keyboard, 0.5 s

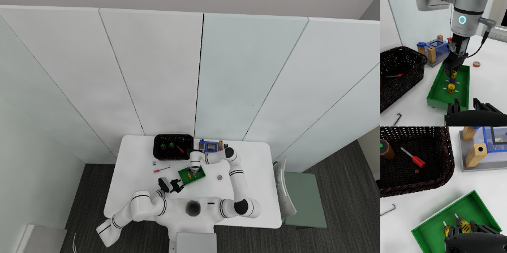R 49 1380 436, 2 99 14, 99 0 -12, 20. L -43 1351 344, 62 61 50, 63 0 -78, 29. Camera 1462, 1 86 50, 100 -1 0

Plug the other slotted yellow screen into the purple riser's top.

R> a1 f5 z15 L> x1
